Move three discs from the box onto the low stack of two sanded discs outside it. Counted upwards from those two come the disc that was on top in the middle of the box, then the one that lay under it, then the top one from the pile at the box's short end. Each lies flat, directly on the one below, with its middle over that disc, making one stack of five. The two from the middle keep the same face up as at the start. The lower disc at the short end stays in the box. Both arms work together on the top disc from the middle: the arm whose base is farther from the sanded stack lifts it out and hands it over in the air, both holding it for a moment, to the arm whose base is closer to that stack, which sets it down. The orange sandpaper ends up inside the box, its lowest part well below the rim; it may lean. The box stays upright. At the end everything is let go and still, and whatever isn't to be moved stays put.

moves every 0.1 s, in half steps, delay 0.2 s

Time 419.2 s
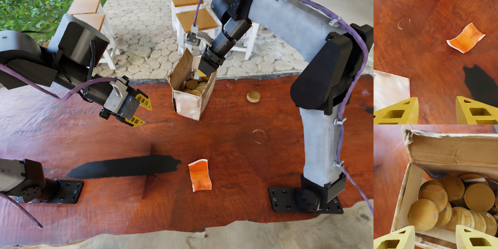C557 R509588361441581494518520596032 L475580308573567490456536418028

R486524473484494499500
R486526473484494499500
R487522477486494497500
R493518483489496498500
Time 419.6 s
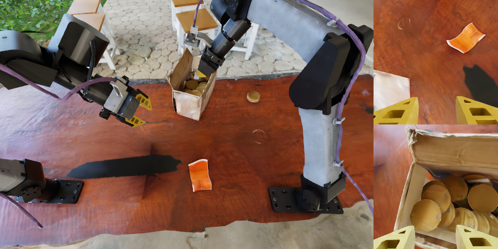C557 R508589360441581492516522596032 L475580308573567490456536418028

R499508491494498499500
hold
R502496499
R503496501
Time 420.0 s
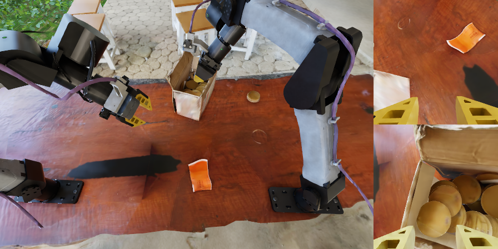C557 R507592357442581486514527595032 L475580308573567490456536418028

R503496501
R503496501
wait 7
R501496502
R501496502
R500494500
R500494500
R500494500
R501494502
R493514505500498493500
R487532506496496488500
R483546507496496483500
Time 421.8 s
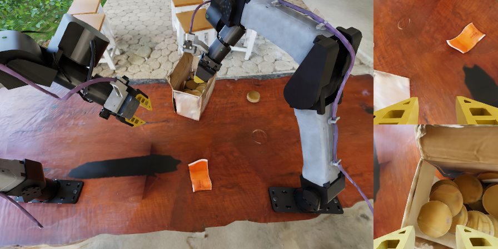C557 R507593357443581485514528595032 L475580308573567490456536418028

R481572504491496480500
R488582496487496477500
R493576497487498477500
R494562499491500480500
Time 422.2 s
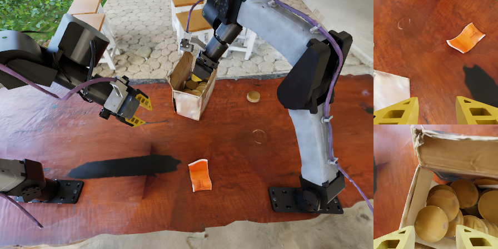C557 R505593358445582485513526596032 L475580308573567490456536418028

R494554499492500481500
R495556496490500482500
R495560496490500482500
R497558495490500482500
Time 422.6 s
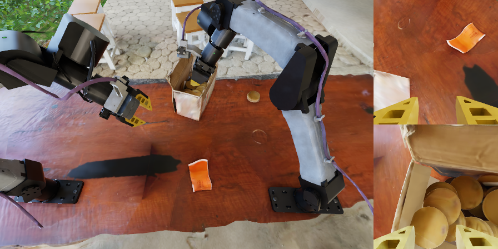C557 R504597358449584484513527595032 L475580308573567490456536418028

R497558495490500482500
R497558495490500482500
R497552495491500484500
R498548497491500484500
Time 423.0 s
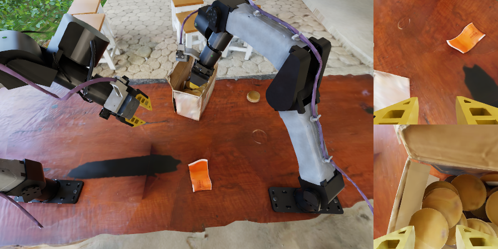C557 R504600357452586482513527595032 L475580308573567490456536418028

R499542498493500486500
R499540498492500488500
R501542494491502487500
R499542496492502488500
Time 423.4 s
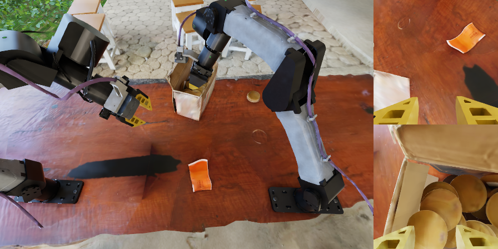C557 R503601358454587482513527595032 L475580308573567490456536418028

R499538496493502490500
R499524498495502493500
R502512499
R503506501
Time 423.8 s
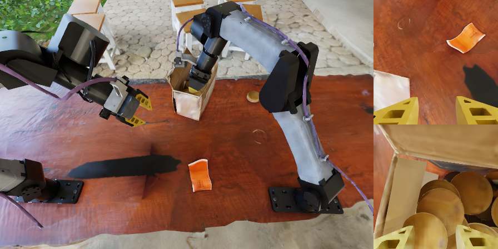C557 R503605357457588480514529595032 L475580308573567490456536418028

hold
hold
hold
R500504500
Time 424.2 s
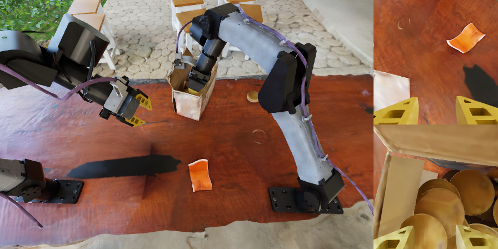C557 R503606357458588479515529594032 L475580308573567490456536418028

R502506499497498499500
R502508499
R500508500
R500506500
R500508500498496501500
R500506500
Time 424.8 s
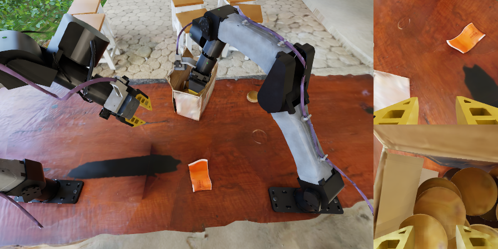C557 R503607357459589478516530594032 L475580308573567490456536418028

hold
hold
R497496502
R497496502
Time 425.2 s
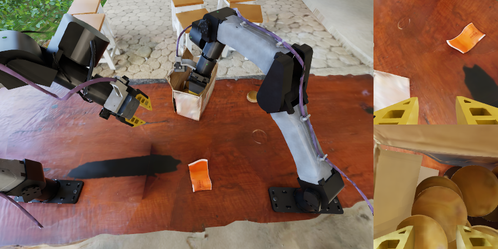C557 R504609356460589477516532594032 L475580308573567490456536418028

R498496501
R498496501
R500496500
R498496501
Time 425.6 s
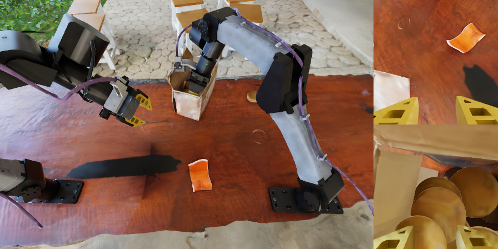C557 R503609357460589477515531594032 L475580308573567490456536418028

hold
hold
hold
hold
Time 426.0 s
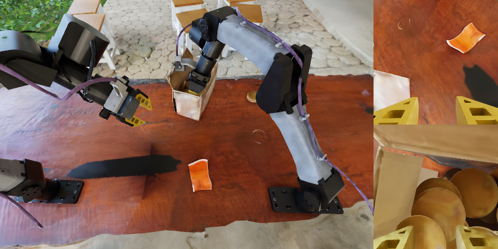C557 R503608357459589478514530594032 L475580308573567490456536418028

hold
hold
hold
hold
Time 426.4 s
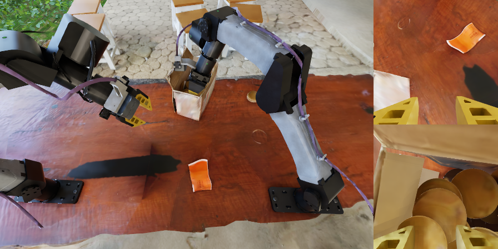C557 R503608356459588477514531594032 L475580308573567490456536418028

hold
R501500497
R499500496
R498500494500502500495
R500498493500502500495
R500496493500502500495
R502496492
R502496492
R502496492
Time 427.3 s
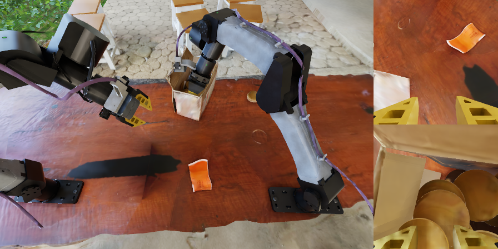C557 R503609356458587476513532594026 L475580308573567490456536418028

R502492492
R502490492502504499500
R502486492
R503484491
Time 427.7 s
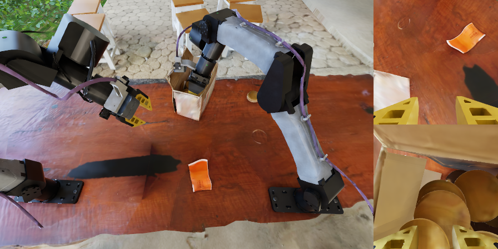C557 R503609356458587476513532594025 L475580308573567490456536418028

R503482491
R503480491500504500500
R503476491499504503500
R502474489
R503472491499504506495
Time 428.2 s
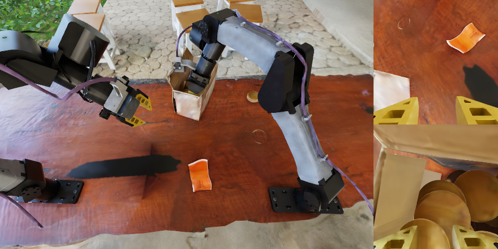C557 R502609356457587476514533594025 L475580308573567490456536418028

R504468492499504506495
R505466489497504507500
R504464485497504507500
R503462483496504508500
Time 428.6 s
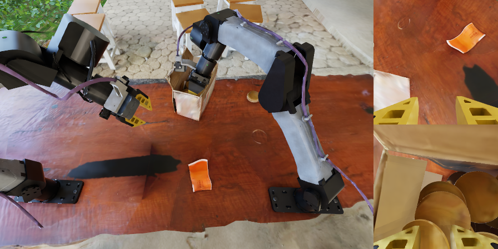C557 R502609356456586475514534593021 L475580308573567490456536418028

R502458482497506509500
R501456484497506509500
R501456484497506509500
R500454486498506511500
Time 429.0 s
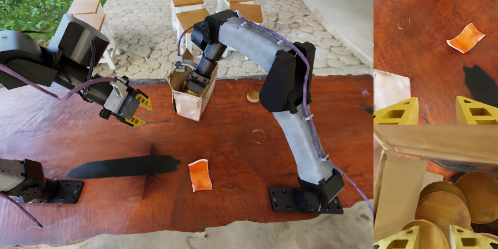C557 R502609355454585473514536592021 L475580308573567490456536418028

R499454484498504511500
R499454484500504510500
R499454488501504509500
R499454488503504508500
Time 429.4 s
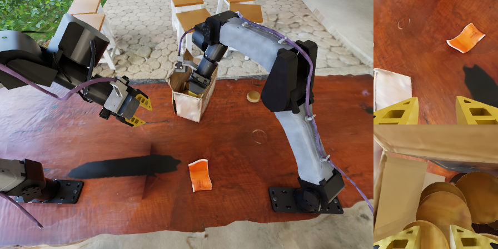C557 R502609354453583471514539591021 L475580308573567490456536418028

R500454490503504508500
R499454491503504508500
R498456494505502507500
R498466497505502507500
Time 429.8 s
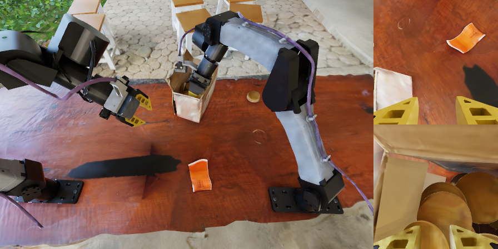C557 R502608353452583471514540590021 L475580308573567490456536418028

R502482499
hold
R501508504
R501510504
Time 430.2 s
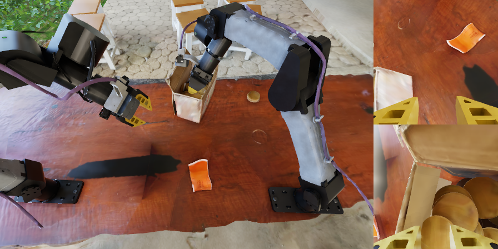C557 R502602352448581473514540591021 L475580308573567490456536418028

R499510506
R500508507
R498506508
R500506507
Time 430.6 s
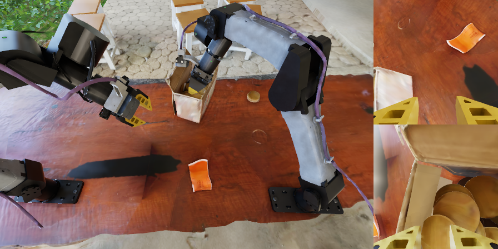C557 R502602351448581472514540591021 L475580308573567490456536418028

R499506506
R501506504
R501506504
R501506504
R502506503
R501504502
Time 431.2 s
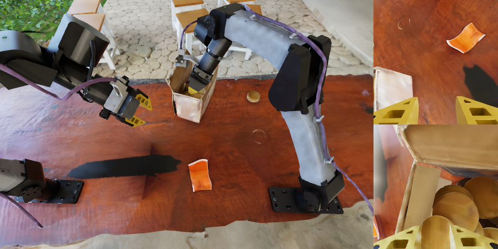C557 R502602352448581472514540591021 L475580308573567490456536418028

R501504502
R501504502
hold
hold
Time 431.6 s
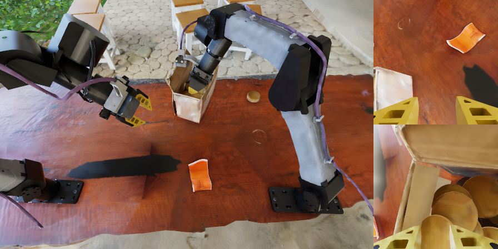C557 R502602352449581473514539591021 L475580308573567490456536418028

R500504507506492498505 L508512509498486494500
R502504513512484499505 L517524517496472488500
R501508512513482498511 L523532523496460483500
R506522501505482494508 L530518530498452477500
R510528490499488491500 L536496538501446470500
R509524489497490492500 L538486544503442466500
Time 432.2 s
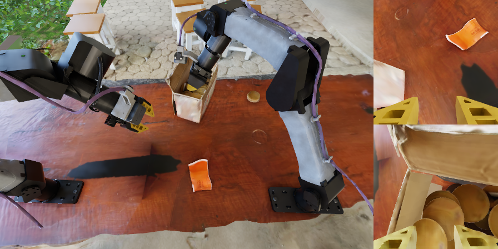C557 R501601355448582478509532594031 L475588308573568494464532412028

R507518485495494493500 L541492549502442464504
R507516485494494495500 L545498554502440464500
R506516484491496494500 L544500557504440463508
R504516485492496496500 L544502557502438464506
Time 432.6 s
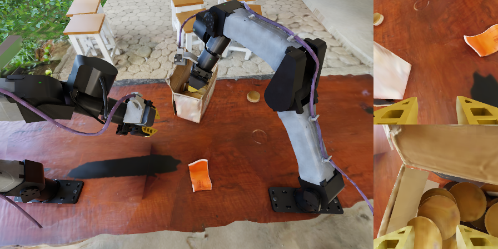C557 R502602356450584478507529595032 L479594311578562511487532406030

R505516487492496496500 L541508556501438466508
R503514491494498495500 L537508557499438464506
R504512492495498496500 L534504557501438463500
R502508496 L531504556501436463500
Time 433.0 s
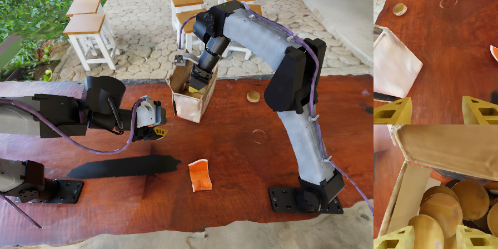C557 R502603355451584476506531595032 L485599316579555529513531406041

L530502554501436463500
R500496500 L528502554501436463500
L524502552500436461500
L524500552500436461500
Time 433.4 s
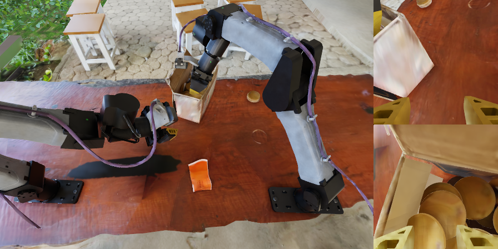C557 R503604354452584474506532594032 L490606320574549547538528412042

L525494551502436460500
L529486553502436457500
L531480552504436456500
L530484550504436456500
